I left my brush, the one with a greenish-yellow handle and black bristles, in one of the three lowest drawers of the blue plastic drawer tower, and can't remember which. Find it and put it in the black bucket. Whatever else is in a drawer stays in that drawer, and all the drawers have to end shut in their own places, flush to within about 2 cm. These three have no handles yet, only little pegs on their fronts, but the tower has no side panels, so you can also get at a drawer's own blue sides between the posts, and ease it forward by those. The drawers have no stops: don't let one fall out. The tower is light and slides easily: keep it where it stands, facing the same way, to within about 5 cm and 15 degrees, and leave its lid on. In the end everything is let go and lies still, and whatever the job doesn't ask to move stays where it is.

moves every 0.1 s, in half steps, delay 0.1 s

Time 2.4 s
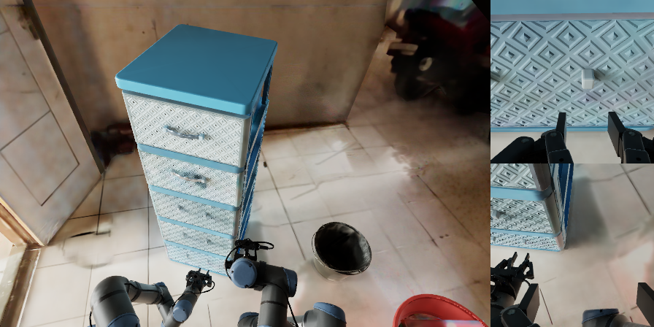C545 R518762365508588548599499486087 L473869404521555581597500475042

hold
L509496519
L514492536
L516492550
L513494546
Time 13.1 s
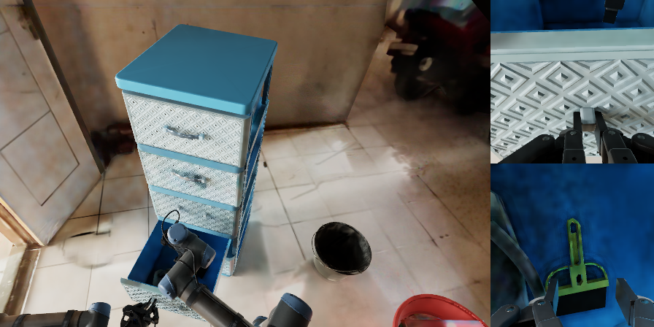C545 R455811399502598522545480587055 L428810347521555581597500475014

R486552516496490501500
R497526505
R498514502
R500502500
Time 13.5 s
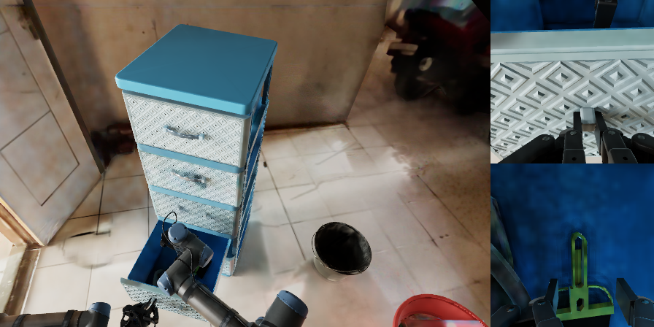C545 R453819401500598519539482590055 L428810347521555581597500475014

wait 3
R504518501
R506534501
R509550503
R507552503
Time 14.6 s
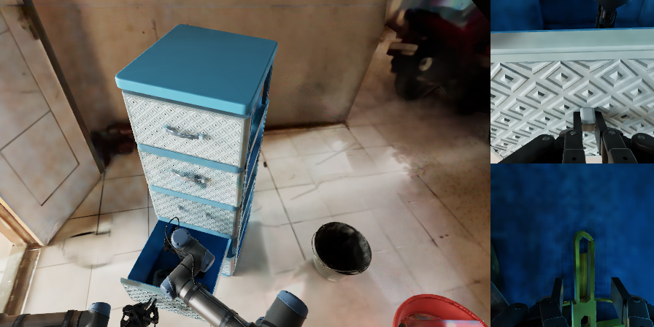C545 R454831402500598519539482590046 L428810347521555581597500475014

R498520502500500500460
R500516500500500500460
R500508500500500500460
R500504500500500500476
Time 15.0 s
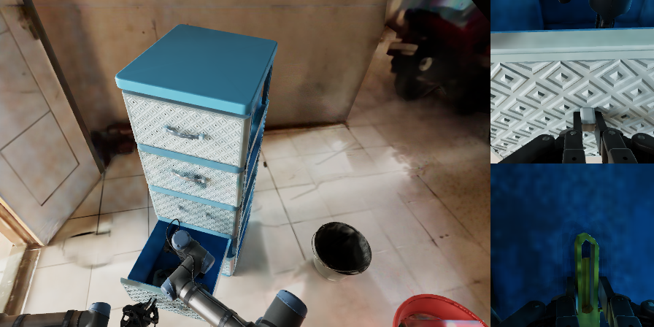C545 R454835403500598519539482590023 L427810347521555581597500475014

R500502500500500498480
R500502500500500498480
R500478502500500500480
R500456502
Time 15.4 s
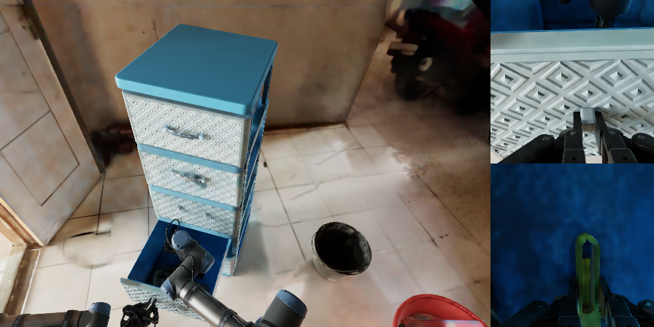C545 R454835403501598519539482590021 L427810347521555581597500475014

R498408500505498503490
R499378496509496505490
R506346487515492508490
R515338479518492509490
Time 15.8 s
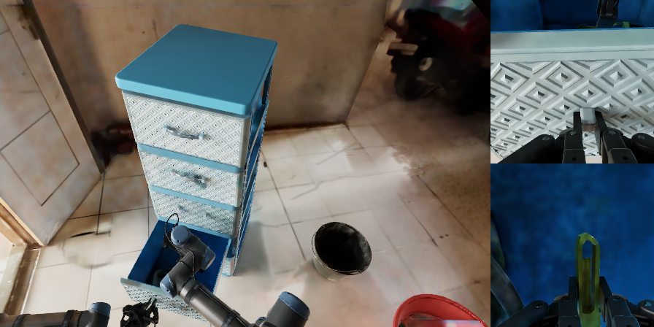C545 R454819402499598522538480590021 L428810347521555581597500475014

R532334473520492511490
R544338469518492511490
R572352466516494510490
R592362465512496510490
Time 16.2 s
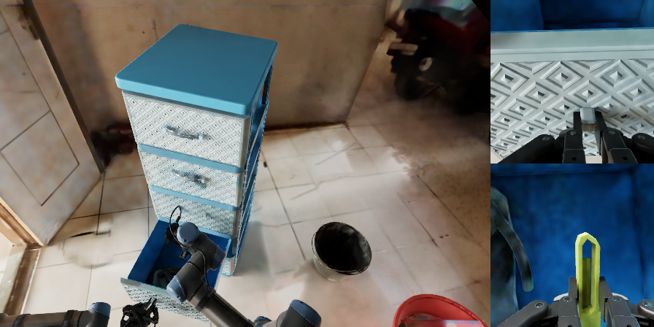C545 R460790398491594533535472590021 L428810347521555581597500475014

R623392472509500509490
R640412478507502507490
R658448487505504503490
R663466491503506504490
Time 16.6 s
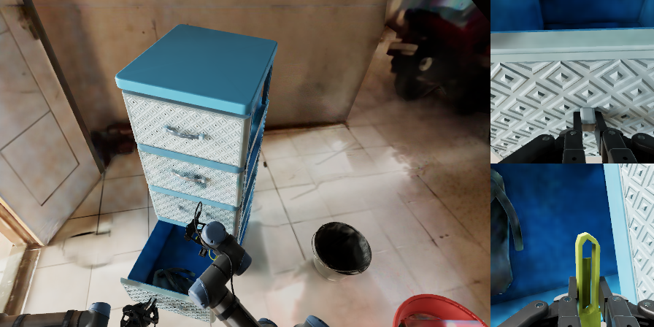C545 R482771393487592538536469588021 L428810347521555581597500475014

R667492496502510502490
R668504498502512502490
R669518504500516500490
R668524510498516500490
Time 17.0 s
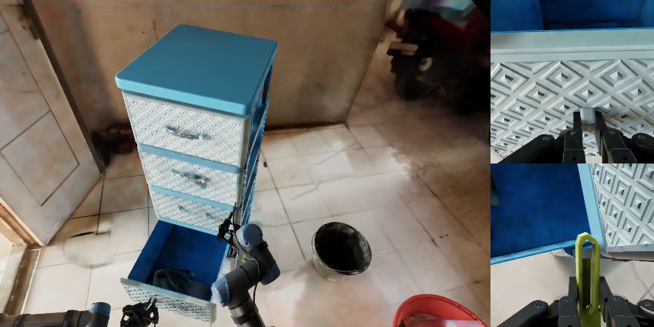C545 R513769392488591540542468585021 L428810347521555581597500475014

R663530521494520499490
R661534529491520497490
R660536540488520498490
R659534544488520500490
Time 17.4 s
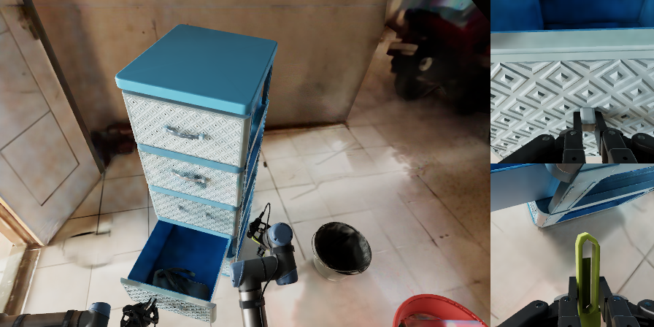C545 R543775396494593537552472581021 L428810347521555581597500475014

R659534548486520502490
R655536548488520504490
R655540548486518504490
R653542549487518506490
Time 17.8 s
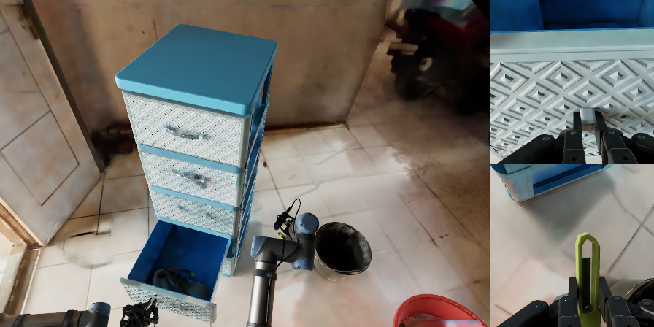C545 R572782405496596529562479576021 L428810347521555581597500475014

R654544551487516506490 L505500519
R654544553489516508490 L510500539
R650548555489516508490 L517502570
R649550558489516508490 L522502586500498500490
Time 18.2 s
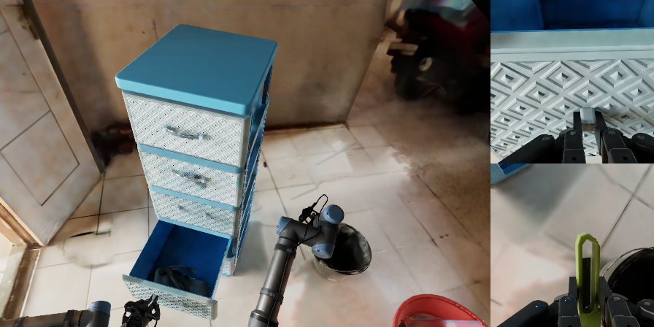C545 R596789413495597523569487571021 L428810350521554581597500475014

R645556560489516508490 L524504601
R645558560491514507490 L524502603
R643562560493514507490 L525504605500498502490
R645564558495514505490 L526502603
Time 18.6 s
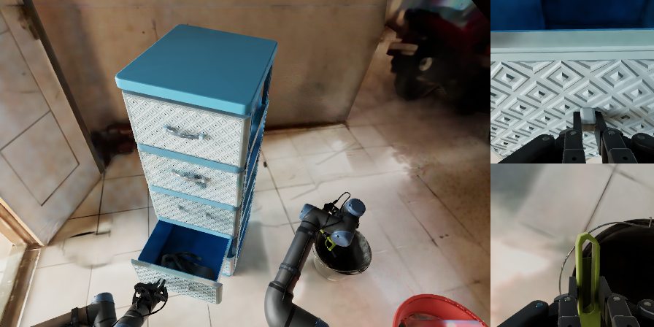C545 R626800425492598516577496563021 L433810369521554581597499476014

R640574555495516505490 L526502603
R636580552497516505490 L526500603500498500490
R610588541498514502490 L524500600
R586590531500510502490 L523500594
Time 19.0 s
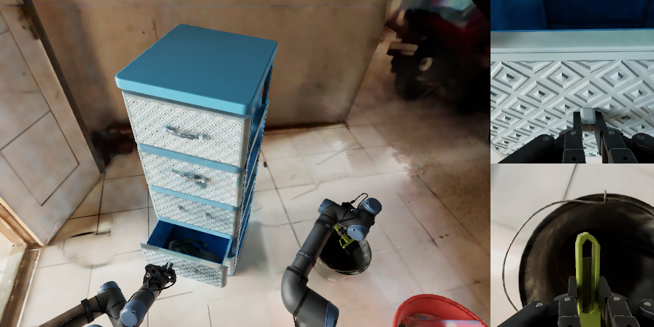C545 R651814435491598514583500556021 L438810387519554582597500477014

R545574515 L517500570
R523558506 L512500549
R504528499 L505500521
R502508500 L502500510
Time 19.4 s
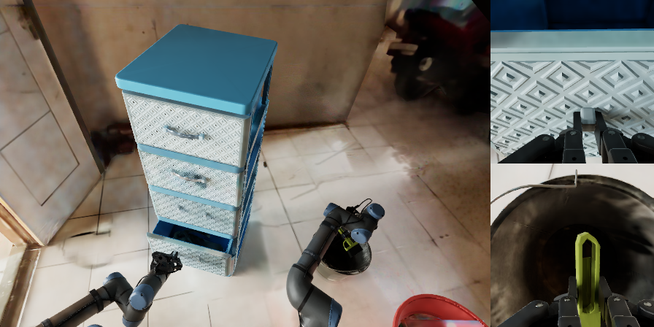C545 R660827438490598515585501553021 L441810399519554582597500477014

R500494500
R500494500
R500494500
R500494500
hold
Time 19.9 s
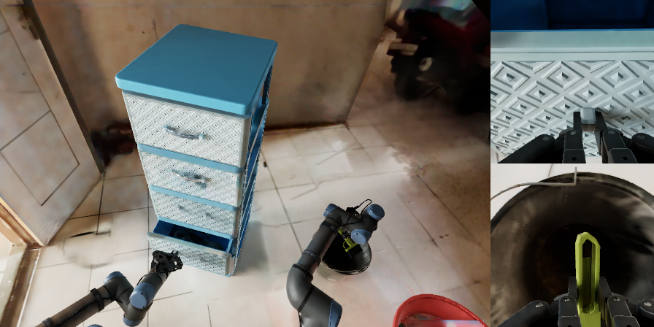C545 R660827438490598515585501553021 L441810400519554582597500477014

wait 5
R498524502 L504500515
R495546505 L509500531
R491590509 L512500549500498500490
R488614512 L513500555
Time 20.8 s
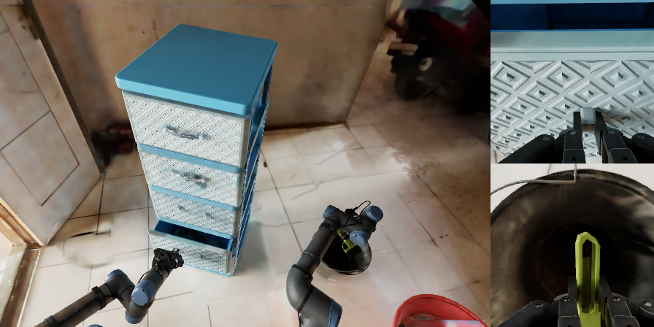C545 R660832438490598515585500553021 L442810403519554582597500477014

R488642512 L514500565
R487646510 L517500568
R493652507 L516500564500498500490
R494658503 L515500558
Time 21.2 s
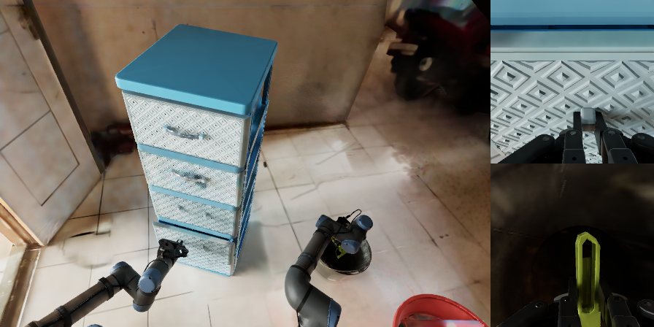C545 R658856440491598515585500553021 L445810415518554582598500478014

R498648500 L511500543
R498634500 L507502533
R498600500 L504502514500500500528
R498578498 L501502504500500500528
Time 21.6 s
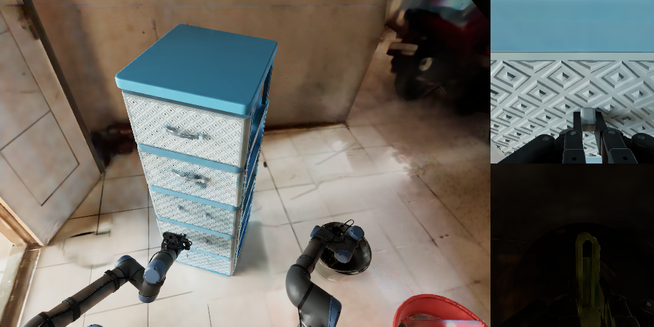C545 R658880441491598515585500553021 L447810422518554582598500479014

R498554498 L500502498498500500528
R498548498 L500502498498500500517
R498530498498500500535
R498516498498500500535
